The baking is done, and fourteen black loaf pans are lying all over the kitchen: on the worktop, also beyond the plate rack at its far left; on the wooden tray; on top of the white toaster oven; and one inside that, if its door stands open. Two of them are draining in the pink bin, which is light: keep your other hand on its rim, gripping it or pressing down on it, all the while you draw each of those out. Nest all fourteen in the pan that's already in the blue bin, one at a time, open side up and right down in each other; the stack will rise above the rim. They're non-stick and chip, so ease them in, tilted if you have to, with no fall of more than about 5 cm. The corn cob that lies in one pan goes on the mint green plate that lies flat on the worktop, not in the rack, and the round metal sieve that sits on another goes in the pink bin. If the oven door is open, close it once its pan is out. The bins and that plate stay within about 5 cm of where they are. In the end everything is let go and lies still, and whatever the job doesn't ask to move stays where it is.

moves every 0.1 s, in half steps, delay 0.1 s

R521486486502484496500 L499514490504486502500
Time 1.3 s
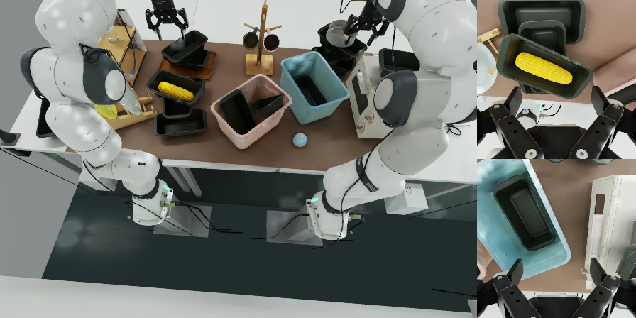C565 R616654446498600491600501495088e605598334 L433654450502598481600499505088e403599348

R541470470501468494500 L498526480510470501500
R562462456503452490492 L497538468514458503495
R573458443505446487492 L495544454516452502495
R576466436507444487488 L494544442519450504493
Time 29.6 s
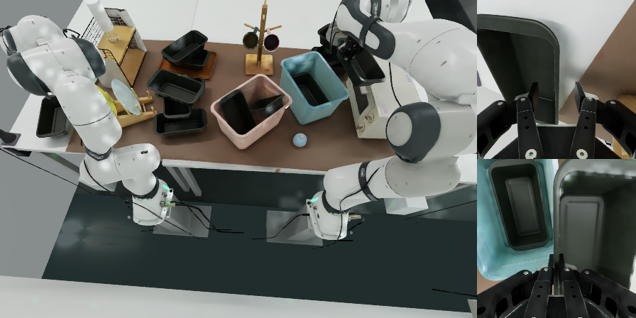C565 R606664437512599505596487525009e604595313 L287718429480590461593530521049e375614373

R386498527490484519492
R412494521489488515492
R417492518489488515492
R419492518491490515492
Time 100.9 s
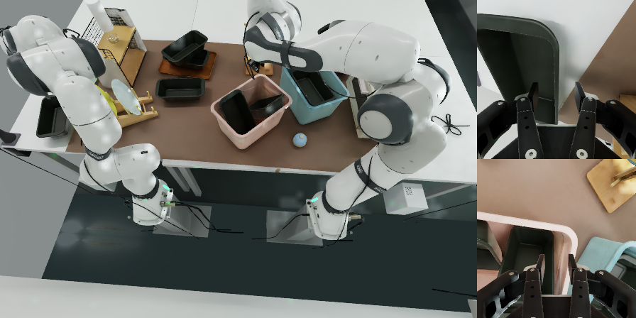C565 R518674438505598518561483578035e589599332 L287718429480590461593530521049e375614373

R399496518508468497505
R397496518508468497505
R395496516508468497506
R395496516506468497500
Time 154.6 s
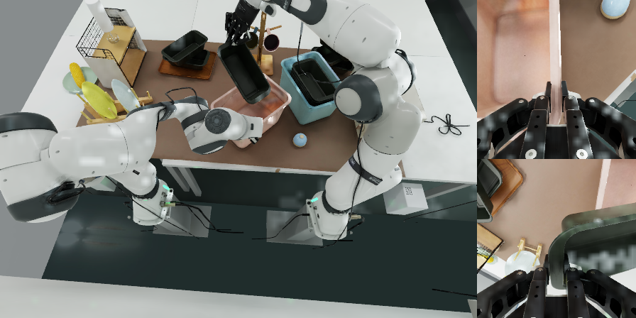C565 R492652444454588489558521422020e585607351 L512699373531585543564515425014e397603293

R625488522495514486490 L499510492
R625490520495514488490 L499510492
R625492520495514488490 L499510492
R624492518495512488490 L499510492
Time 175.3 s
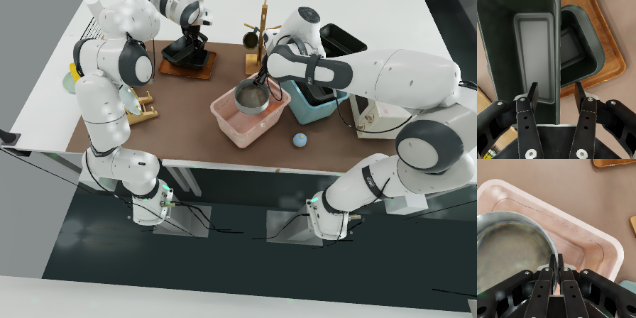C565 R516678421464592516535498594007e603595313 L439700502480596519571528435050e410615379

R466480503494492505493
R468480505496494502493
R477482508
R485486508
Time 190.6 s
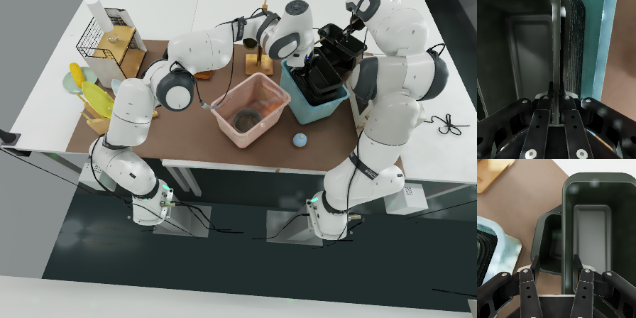C565 R621687496477594526576500565048e605613363 L575688440536592514414539467008e446631374

L517520506502500500530
L517516506502500500530
L517514506502500500530
L517514506502500500518
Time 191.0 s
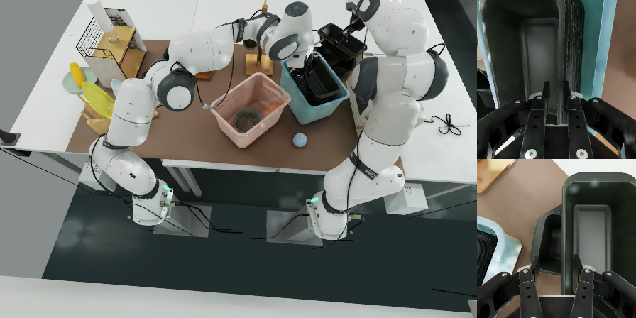C565 R621687496477594526576500565048e605613363 L575689441536592514414539467026e446631374

L508492503502498500505
L500468502
R501512506509502489500 L482448502
R501526514520502476500 L464434502502494502500
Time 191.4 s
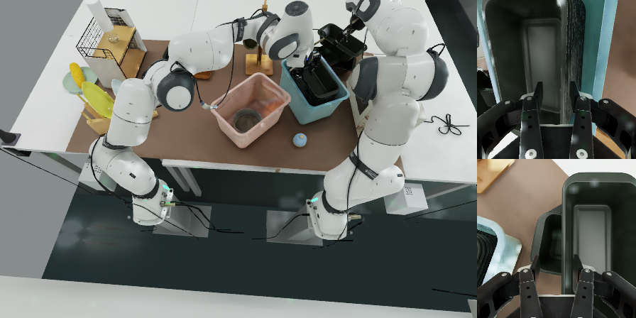C565 R621687497478594526576500565048e604612363 L575687441537592514414539467038e445630374

R500544516525500467500 L438446506502490504500
R497556512524498461500 L416466508501486506500
R497560508519498468500 L403492512499484508500
R503560510514500475500 L397508514501482508500
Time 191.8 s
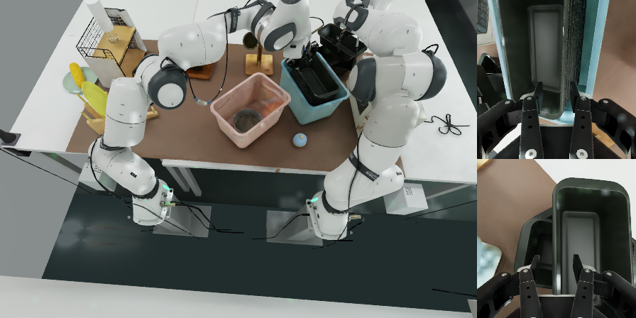C565 R620695502491591541575479563048e601611361 L566677445535592519416540463038e439623371

R511540505506502483489 L401516516501480508500
R515522505501502488489 L403520516503480506500
R515508507499502490489 L405518517503480506500
R513502509499500490500 L405516519503480506500
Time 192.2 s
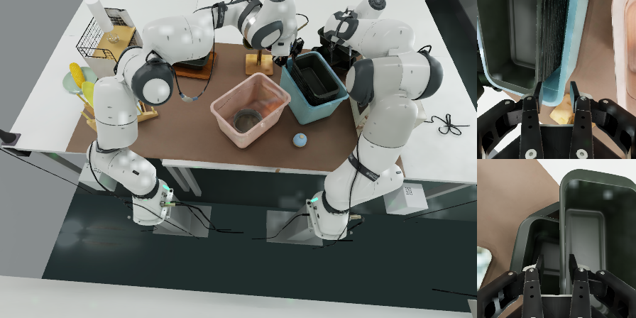C565 R619700502494590544574474562036e600611361 L553678449531592523419538456038e432617369

R513502509499500490463 L405514519503480506500
R511504509497500490464 L407512519503480506500
R509504509497502494465 L409512519504480504500
R505504510498504496483 L411510519504480504500
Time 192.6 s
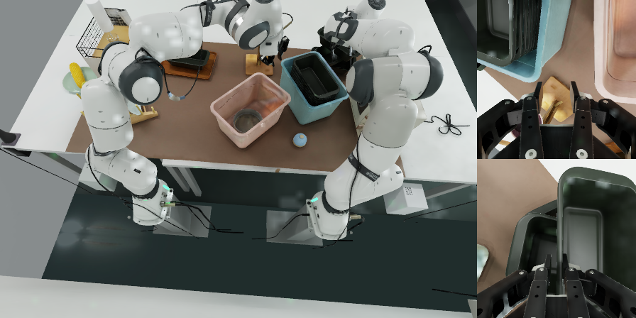C565 R621699502496590544573472563013e600611361 L539680454525593528423536448038e426611365

R501508508498502498492 L411510517504482504500
R501508508498502498492 L411510517503482506500
R500482504498502500492 L413510519503482506500
R500458500 L417510518502482504500
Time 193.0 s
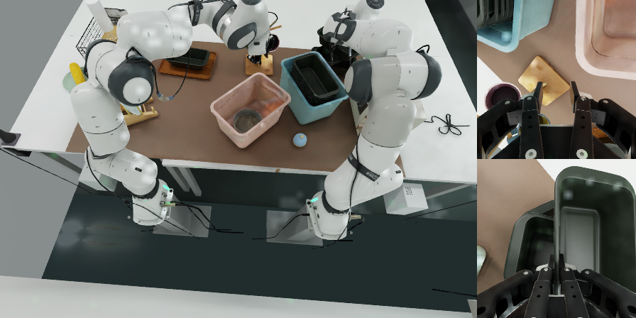C565 R621699503498590544573471562009e599612362 L522682460518593532428535440038e420607361

R497432494 L420512520504482504505
R495410490 L422516520504482504505
R488396479 L422518520505482506505
R481388468502502504492 L422520520505482506500
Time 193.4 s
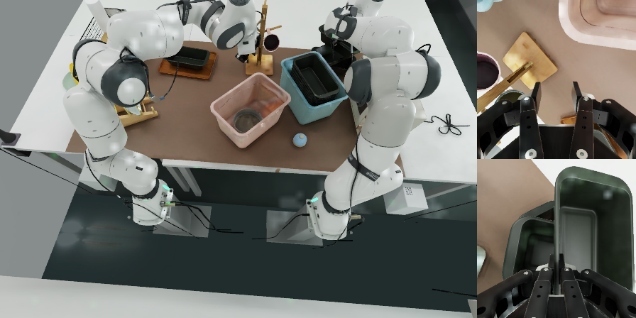C565 R621694504500590543573471562008e599611361 L510684464514593534434534434043e417604358

R471390455502504504492 L424522522505484506500
R464394443 L424524526505484508500
R457406434500504504492 L422526526507484507500
R454416424500506504492 L424526528507484509500
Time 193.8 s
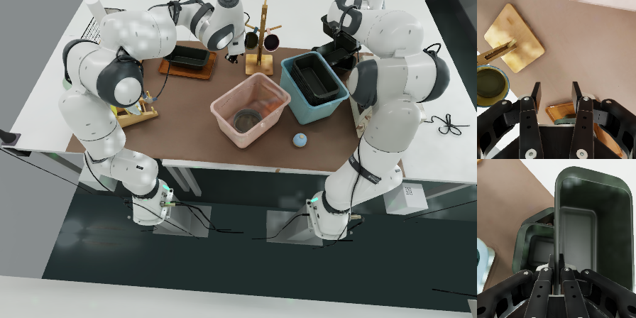C565 R617678501502590544575470559008e599607354 L495688468508593535441533426043e414603356

R451428414500506504492 L424524528507484509500
R447434407500506504492 L425524530507484509500
R444448399501506506492 L427522529507486509500
R441458395501508506492 L427522531507486509500
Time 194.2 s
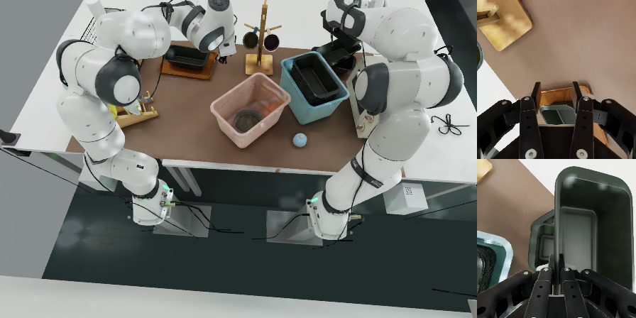C565 R612670494505590543578469555008e600603347 L483692472502593536448532421043e412602356

R439472391501508506492 L427524531507486509500
R437480390501506506492 L427524531507486509500
R433488388501506506492 L427524531505486510500
R433490388501506506492 L429524531505486510500
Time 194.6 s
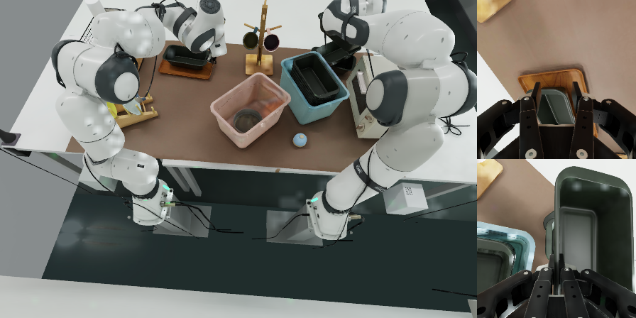C565 R603668482508590543582469549008e602598335 L468697477495593537456531416043e410602357

R433492388501506506492 L429524533505486510500
R433490388500506504492 L431524535505486510500
R435490390500506504492 L431528537505486510500
R435490390502506504492 L434530541505486510500
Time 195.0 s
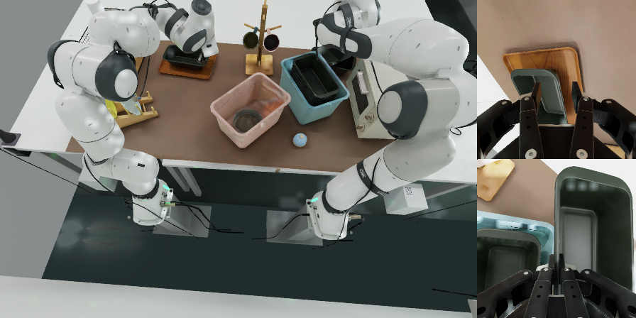C565 R595669471510590542585470544008e604596326 L454700481488592536463530412043e409602358

R437490390502506504492 L434532543505486510500
R439490389502506502492 L436536546505486510500
R441490389502506502492 L436540548503486510505
R441490391502506502492 L439542552503486510505
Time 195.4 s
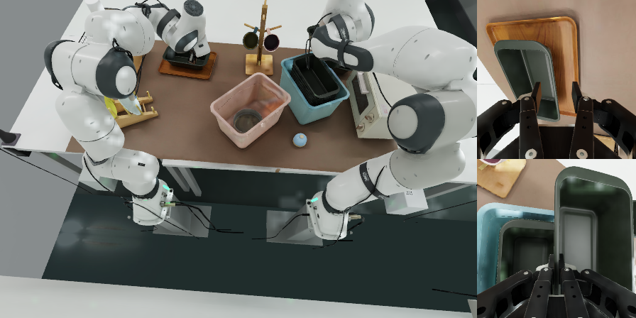C565 R587670461512590542587471539008e606595319 L442703484482592536471530409043e407603359

R459488414 L464534544503492508500
R466488419502502500492 L470532547503494508500
R470488425 L477530549503496508500
R471490427502502500492 L477530551503496508500
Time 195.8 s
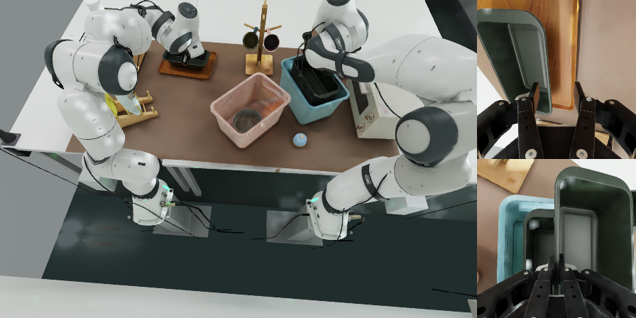C565 R580670452513590541589471535008e607595313 L432707486477591534477528407048e406604362

R476488436 L489524547503498506500
R487486449 L495526549503500506500
R496486460 L501526546505502506500
R501486466 L501526546505502506500
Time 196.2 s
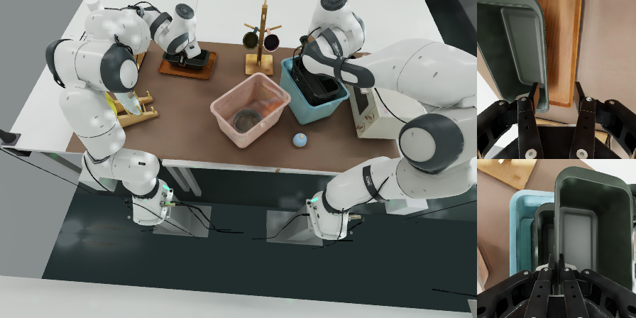C565 R576670447513590541590472533008e608595310 L427710488475591532480528406048e406605364

R499486468 L503526546505502506500
R499486470 L504524544503502506500
R499486472 L506522544503504506500
R502486478 L506522544503504506500
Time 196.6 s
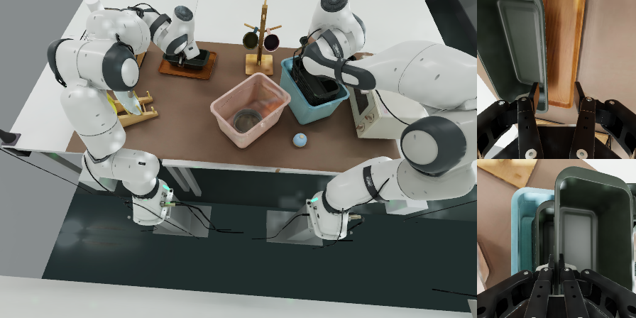C565 R576670446513590541590472534008e609595308 L424713490475591532482528406048e406606366

R503490488 L504522544503504506500
R504496496 L508518541503504506500
R502500504 L512514541505504506500
R503504508 L516512539505504506500
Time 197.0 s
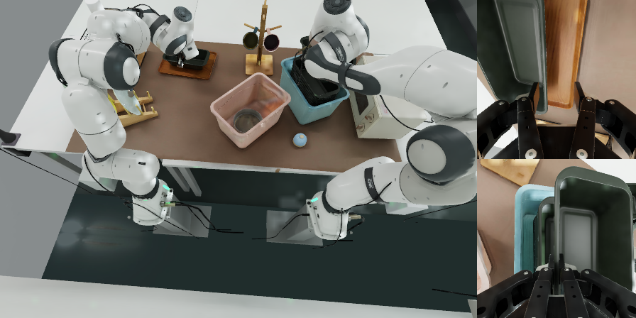C565 R576668442513590542589471534008e610595304 L423714491474591532482528406048e406607367

R501504510 L518510536505504506500
R499502510 L517510534503506506500
R497502510 L517510534503506506500
R497502508 L519510532502504504500
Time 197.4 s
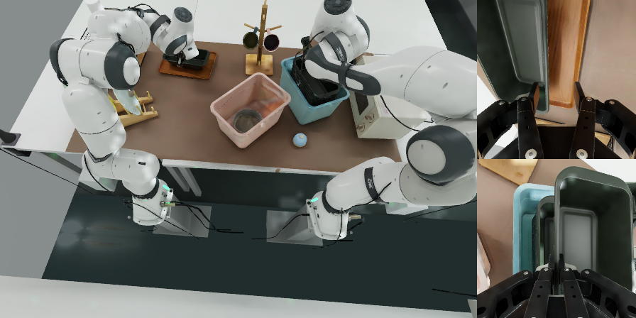C565 R577668442513590542589471534008e610595304 L422715492473591532482528406048e406607368

R497502508 L516508524
R497502508 L512502515
R497500508 L505498506
R497496508 L500494498
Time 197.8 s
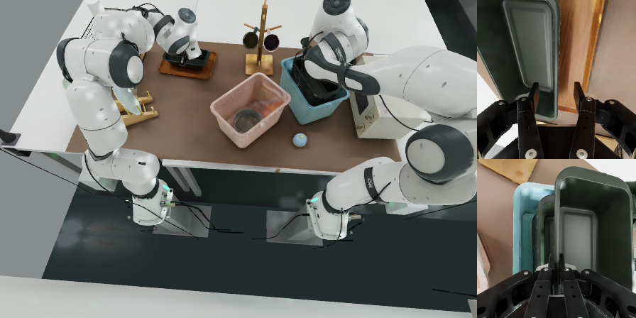C565 R576669442513590541589471534008e610595305 L425717496473590534480529406048e406609371

R499494508 L497492494
R499494506 L495494490
R498498504 L495494490
L495494490
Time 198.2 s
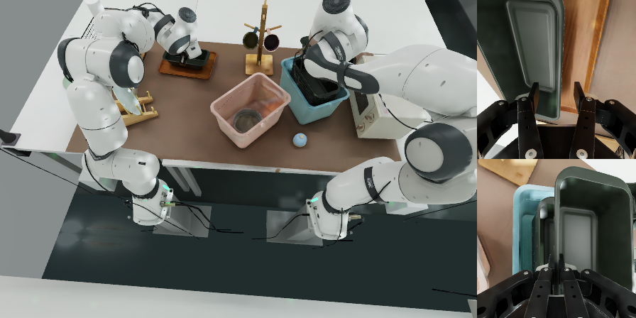C565 R576668443513590542589471534008e609595305 L425716496473590534480529407048e406610372

L497494490
L497494492
L497494492
L497496494
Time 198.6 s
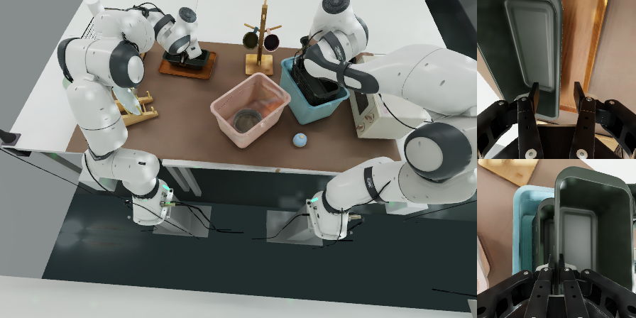C565 R576669444513590542589471535008e609595306 L425716496473590534480529406048e406610372

L497498494
L499500494
L499502494
L499504494
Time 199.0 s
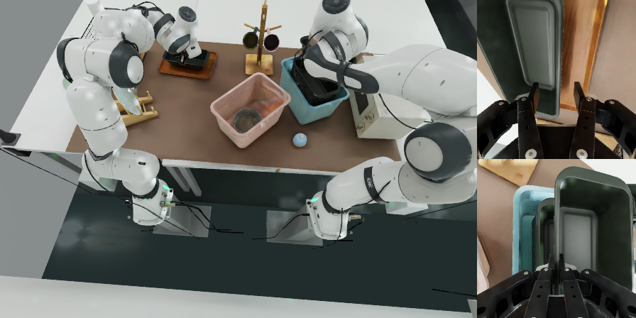C565 R576669444513590542589471535008e609595306 L425715496472590534480529406048e406609371

L499502494
hold
hold
hold
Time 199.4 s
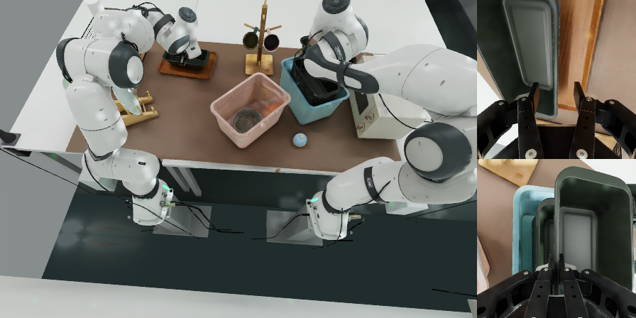C565 R576669444513590542589471535008e609595306 L425716495472590533480528406048e406609371

hold
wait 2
R500526498502500498492 L497518508
R500550496504498496492 L491536515
R499572494505498493492 L488550521
